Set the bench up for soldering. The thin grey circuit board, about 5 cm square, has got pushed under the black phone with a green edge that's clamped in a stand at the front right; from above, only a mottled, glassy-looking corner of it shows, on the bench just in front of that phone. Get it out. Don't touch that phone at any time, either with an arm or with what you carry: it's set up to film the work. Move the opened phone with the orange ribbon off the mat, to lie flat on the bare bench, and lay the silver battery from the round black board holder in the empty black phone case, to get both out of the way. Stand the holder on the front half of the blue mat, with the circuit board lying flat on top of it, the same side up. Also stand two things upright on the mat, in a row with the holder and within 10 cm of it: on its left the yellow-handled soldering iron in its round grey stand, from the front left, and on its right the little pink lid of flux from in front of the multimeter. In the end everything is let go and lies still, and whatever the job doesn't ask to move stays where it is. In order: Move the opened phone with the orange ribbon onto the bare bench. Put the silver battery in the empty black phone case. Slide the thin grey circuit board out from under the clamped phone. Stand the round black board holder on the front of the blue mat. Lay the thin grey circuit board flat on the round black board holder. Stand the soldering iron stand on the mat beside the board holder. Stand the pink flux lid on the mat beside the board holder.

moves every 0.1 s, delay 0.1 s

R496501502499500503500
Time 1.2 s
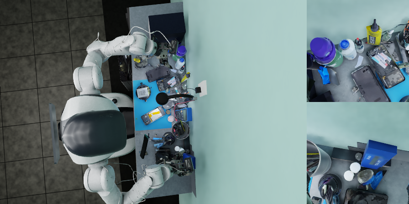C586 R556802187580558516521498402121e460806126 L534794336581557488482504402121e421807347

R492503505498499507500
R488502508497499510500e522478491
R486503509496499513500e527471490
R484503509494498515500
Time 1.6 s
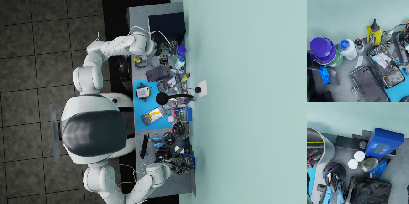C586 R551805190571569515522498403121e465800124 L534794336581557488482504402121e421807347

R482503511495498516500
R483502508493498516500
R483502508493499516500e528436495
R484500508493499515493
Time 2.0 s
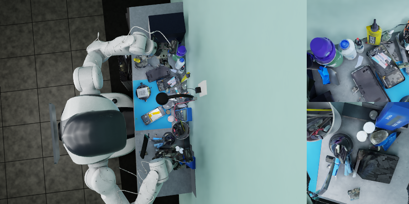C586 R543808195553584513526498403121e476782120 L534794336581557488482504402121e421807347

R485500508493498515493
R484503512494498515500
R485504512495499514500
R485507514496499512500
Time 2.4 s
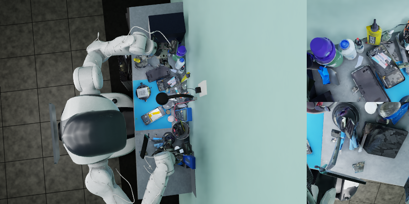C586 R534811200527596505529497404115e487762124 L534794336581557488482504402121e421807347

R485509515496499511500
R484511517496498511500e517484521
R486512518496498509500
R488514519497499507500
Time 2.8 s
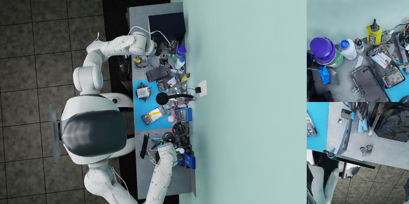C586 R528816207510599501532497405115e494755132 L534794336581557488482504402121e421807347

R486516521498499507500
R488517522498499504500e511459528
R492516519497499501500e511467530
R493518519497498500500
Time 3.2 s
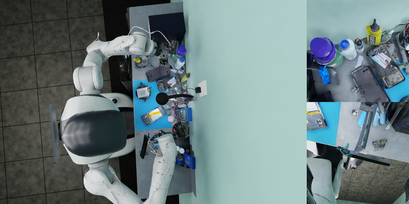C586 R522823217501600499534499406115e499746142 L534794336581557488482504402121e421807347

R492521523
R491522523
R492522522499498500500
R492523522500497500500
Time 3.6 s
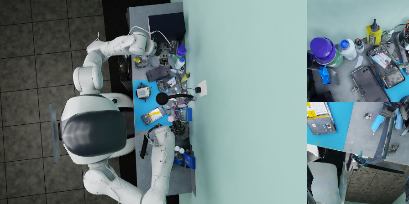C586 R518832226501600498535498406115e504742154 L534794336581557488482504402121e421807347

R489525523
R489526521500498501493e508508527
R491526520500497500493
R491527520500497500500
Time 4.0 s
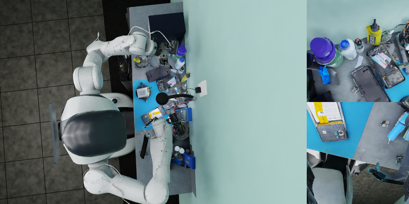C586 R515841236502600499538498408110e507746164 L534794336581557488482504402121e421807347

R489528521500496501500
R490528520501496500500e504510527
R491529519501496500500e502508527
R492527515500496500500
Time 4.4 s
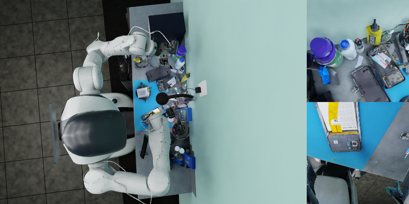C586 R511852245502600501543500410108e509752174 L534794336581557488482504402121e421807347

R493524514
R494519511501498500500
R495516509e499498518
R496513507501498500500e498492520
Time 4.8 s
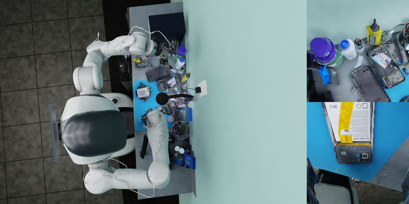C586 R508861250501600502546501411108e510757181 L534794336581557488482504402121e421807347

R501509504
R501507503
R499507504500499500500
R498505503e498492512
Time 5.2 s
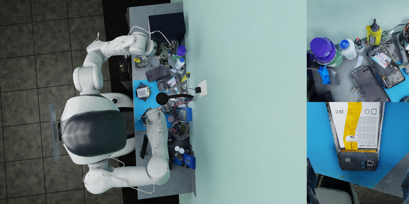C586 R508865252502600503548501412108e509755186 L534794336581557488482504402121e421807347

R498504502500499500490e497490514
R502504502499498498490
R501505502500499499494
R500505503
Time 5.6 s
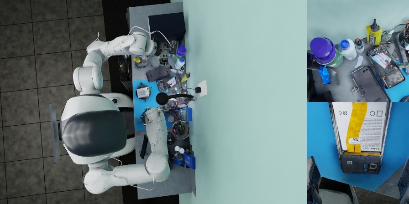C586 R507867253502600503549501413099e508754190 L534794336581557488482504402121e421807347

R499504501e498497507
Re498495507
R502499500
hold
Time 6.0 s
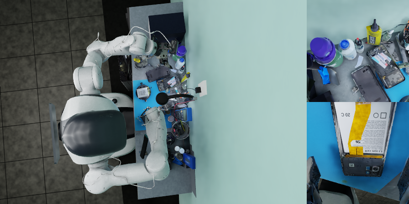C586 R507868254502600503549502413099e508753192 L534794336581557488482504402121e421807347

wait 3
R500505500
R500511499
R499516499
R498517499499500500500
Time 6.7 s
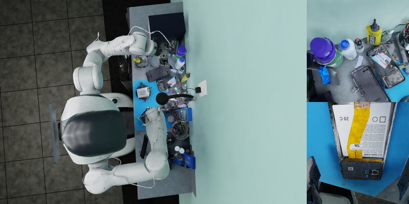C586 R507870254502600503549502413099e508754193 L534794336581557488482504402121e421807347

R498515500e498506510
R499512500e498504509
R500508499
R500506499
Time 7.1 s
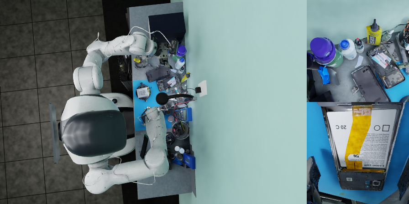C586 R507875254502600502549501413099e507757196 L534794336581557488482504402121e421807347

R499504500500501501490
R499503500500501500490
R498502500500500500494
R498501500
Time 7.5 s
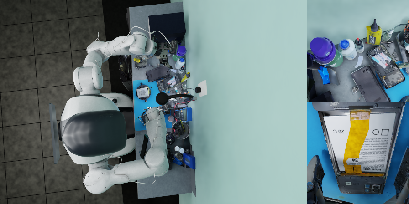C586 R507877254502600502548501412089e507758196 L534794336581557488482504402121e421807347

R498501500500500501469
R498501500500500500469
R500501500500500500481
R500501500500500500487
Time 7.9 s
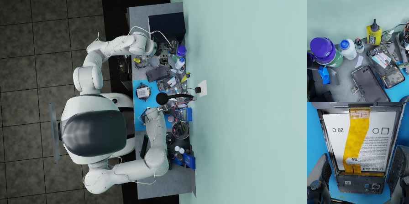C586 R507877254502600502548501412072e507758196 L534794336581557488482504402121e421807347

R500501500500500500487
R500501500500500500487
R498493498
R497486497
R497476497e500478496
R498470497e499472495
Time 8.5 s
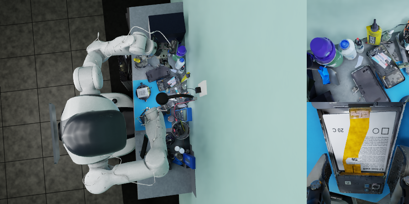C586 R505874253501600502548501413072e507756195 L534794336581557488482504402121e421807347

R500474497
R501481498
R501490499
R501495500
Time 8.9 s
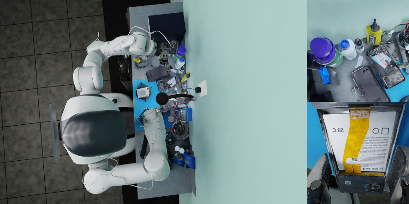C586 R504865252502600502549501413072e507748193 L534794336581557488482504402121e421807347

R501498500
R501498500
R501498501
R501498501
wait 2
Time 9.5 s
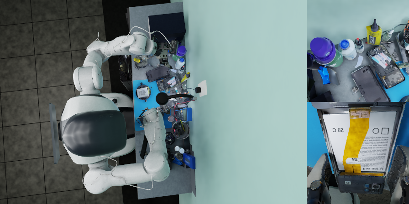C586 R504865252502600502548501413072e507747192 L534794336581557488482504402121e421806347

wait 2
R500494497500502500490
R500488494500504500490
R499481491500506500490 Le492488511
R498476489500508500490e496477489 Le490485514
R498471488500509500490e494471487 L499503501
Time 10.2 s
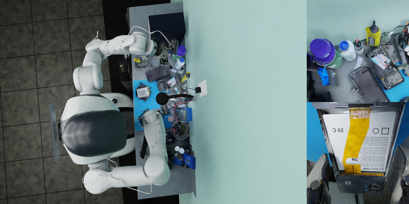C586 R504859248501600501542501409072e507744188 L534794336581557488483504402120e420805349

R500469486500510499490
R500469484501510499490
R499470483501509499490e489469482 Le492486512
R500474480500508499490e485465486 Le492485512
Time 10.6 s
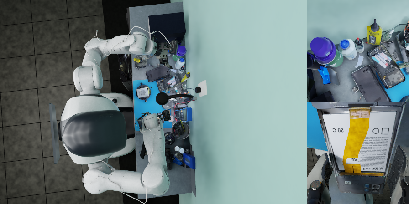C586 R502847242501600502527501404072e505734180 L534794336581557488482504402120e419803350

R504476477500506498490
R505481473500505499490
R505484471500505500490e483475480
R505488468500504500490e482475482 Le495490507
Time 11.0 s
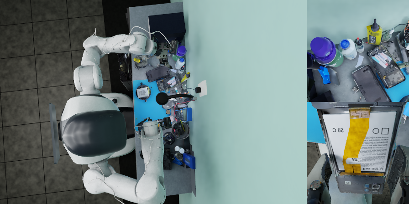C586 R503838232502600502519502402072e499723171 L534794336581557488482504402120e417801352

R508490465 Le495490508
R508495465499502499490
R507497466
R507501466500502500490
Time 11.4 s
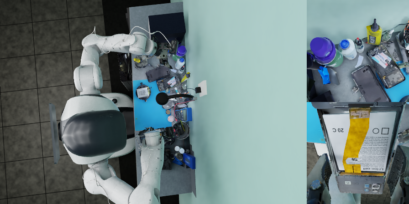C586 R506834219503600501516501401072e493716162 L534794336581557488482504402120e416799354

R508504466e489495480
R508507466e491497482
R509509466500502500490
R508510467 Le498494504
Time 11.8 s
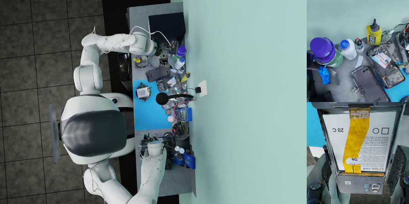C586 R509836205503600502514501401072e489715154 L534794336581557488482504402120e416798354

R508511466499502501490 Le497494504
R508511466
R510511466500502500490e493509477
R509511466e493510476 L497505499
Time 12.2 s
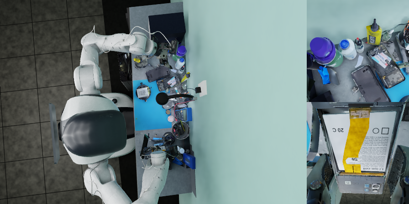C586 R513840192502600501513501401072e487717147 L534794336581557488482504402120e415797355

R508511467500503500490 L494510498500499501500
R509511466 L491517495500498503500
R510511466 L489521494501497503500
R509511466500502500490 L485527492501498503491
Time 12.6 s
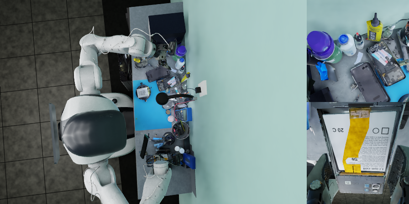C586 R517845178503600501511501401072e484720139 L532799336580559491485504401120e412799353

R509511466e493510483 L484530490500498504490
R509511466e494511483 L483531491500497504494
R509512467500502500490 L484531490500498504500
R509514467 L483531490500498504491
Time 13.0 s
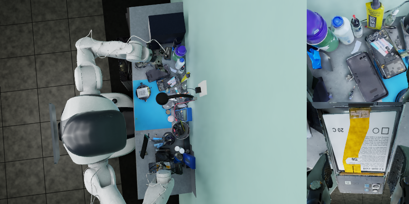C586 R521849165503600502509501400072e482723133 L526811333577563495489505401112e405801349

R509515467500502501490 L483530491500497504491
R509517468 L483531490500497504495
R509518469 L484531490500498504500
R509521470e503519490 L483531490499498504491
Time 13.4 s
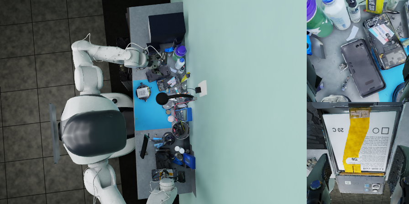C586 R526855153503600502507502400072e482727130 L520823331574567499494505400104e398802345

R510522471499501500490e504521490 L483531491500497504491
R510523474 L483531491500497504495
R511523474 L483530489500498504500
R509523477 L483530490500497504500
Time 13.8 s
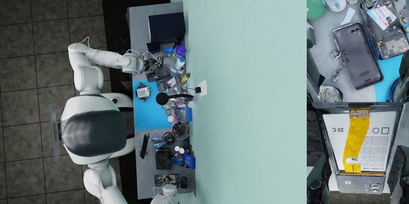C586 R530863142503600502506502400072e484735128 L513835328571571503498506400096e392802342

R507523480 L483531490499497504500
R504522486 L482531491499498504500
R503521490 L480530492500498504500
R500517496 L478527490500497504500
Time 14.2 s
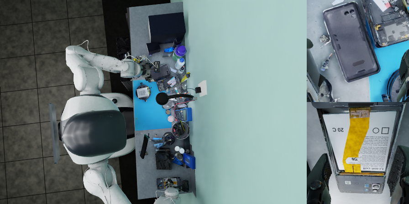C586 R534871135503600502506501400072e488742128 L507847325567574506502506400096e387802338

R499514498e502513498 L476524489500497504500
R499510500e501510498 L474520487500498503486
R499508499 L473518486500499503486
R499506499 L474515482499499503491
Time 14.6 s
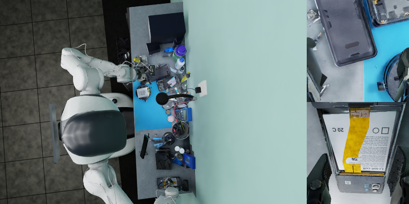C586 R534876134503600501506501400072e489746128 L498856321564577509506507400087e382801334

R499504500 L477512480500498503500
R499502500500500500519 L483508475500497504500
R499501500500500500519 L487506471499496505500
R499501500500500501514 L494502468499496505500
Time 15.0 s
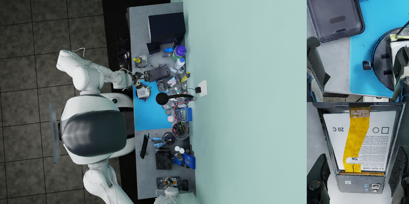C586 R534877134503600501506501400082e489747128 L489861313558580513510509401082e379801331

L497500469500497505500
L501498475499498502500
R499496501 L501498480499498502500
R500492501 L500499484500498502500
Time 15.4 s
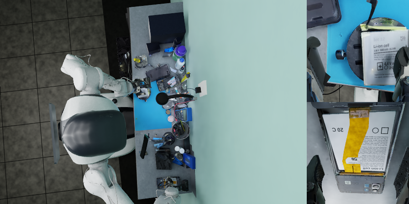C586 R534877134503600501506501400090e489747128 L487861303552584516515510402082e383807326

R501490500 L501499485500498501500
R500491498 L499501489500499502500
R500494498 L500501492e500506488
R500495499 L500500495500499501500e498504487
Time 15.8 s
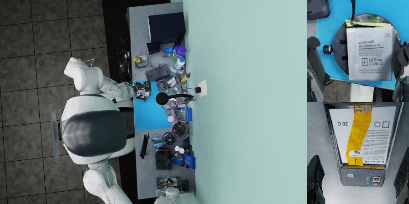C586 R534874134502600502506501400090e488745128 L488861298550585517517510402082e386811322

R500494499 L498501496
R500493499 L499501494
R500493498 L499501495500499501500
R499494498 L499501495
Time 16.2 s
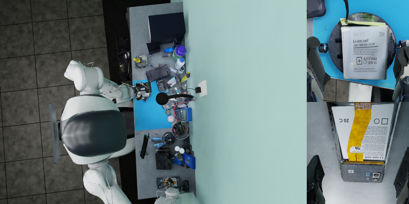C586 R534872135502600502506501400090e488743127 L487861296549585518518511402082e386813319

R499497498e495500495 L501500497e498502491
Le497501493
hold
hold
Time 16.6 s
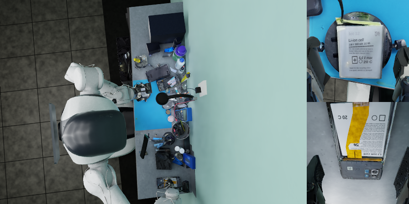C586 R534870134502600501506501400090e486743126 L488861295548586518518510402082e386814316

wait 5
L499507500
L499514500
L499515501
L499513501
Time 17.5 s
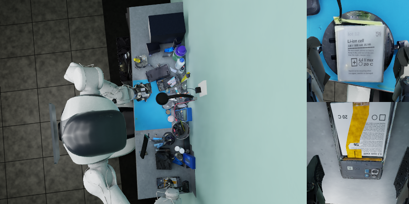C586 R534870134502600501506501400090e486743126 L487864295548586518518511402082e385813316

L500509500
L499507500
L500504500
L500503500
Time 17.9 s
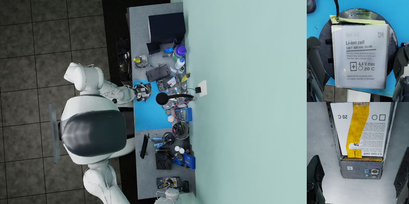C586 R534870134502600501506501400090e486743126 L487868295548586518518511402082e385813316

hold
hold
L500500499500500500468
L500500499500500500468
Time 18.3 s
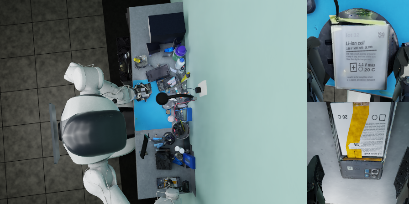C586 R534870134502600501506501400090e486743126 L487868295548586518518511402077e385813316

L499501500500500501479
L499501500500500501483
L499501500500500500483e497500496
L499501500500500500483e497499496
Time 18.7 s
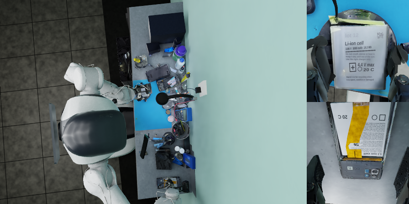C586 R534870134502600501506501400090e486743126 L488868295548586518518511402068e385813316

L500495502
L501489504
L504485504
L507483504
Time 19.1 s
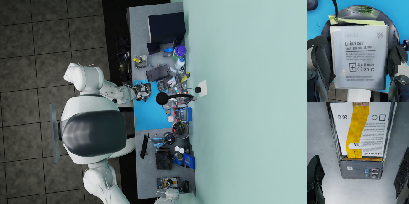C586 R534870134502600501506501400090e486743126 L487867296546587518518511402068e385813315

L506488502
L505493501
L503495500
L503495500
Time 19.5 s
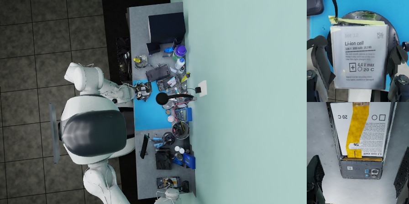C586 R534870134502600501506501400090e486743126 L487864297547587518518511402068e386813316

L504496500
L503496500
L502497500
L502498500
hold
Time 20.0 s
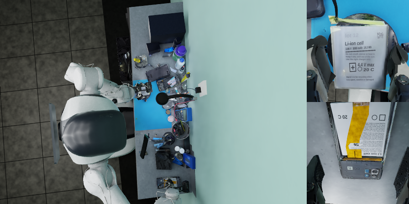C586 R534870134502600501506501400090e486743126 L488863297548586518518511402068e386814316

hold
R494499500499498498500
R488499500497495497500
R478499501496492496500
R474499501496490494500
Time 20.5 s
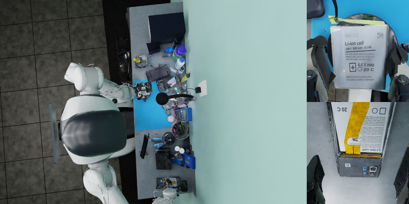C586 R531870134506600498511497401090e484741125 L488863297548586518518511402068e386814316

R467498502495488494500
R464498502494487493500
R463498503495487493500e483489492 Le497500493
R463498502494487494500e486491494 Le497500492
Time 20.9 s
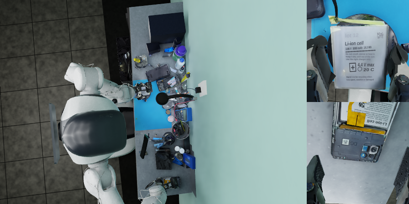C586 R519869134518598491528486405090e479736122 L488863297548586518518511402068e386814316

R463498503494487493500
R462498503495486493500
R462499502494486494500
R463499502493487494500
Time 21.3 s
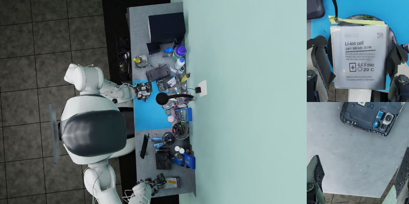C586 R506867135533594488544473414090e475734121 L488863297548586518518511402068e385814314

R462502506494487495500
R463505508494487495500
R465508511494488495500 Le497500492
R465509513495488496500 Le496500491
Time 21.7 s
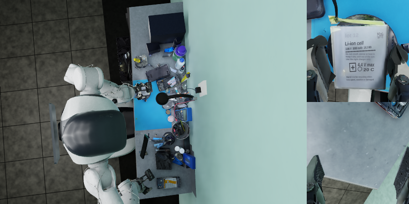C586 R494867137546587485556458428090e476738120 L488863297548586518518511402068e385814314

R468511517495487496500
R469512519495487495500
R475513523493487491500e414551460 L504500505
R476515530492485488500e421561471 L507500510500499500490
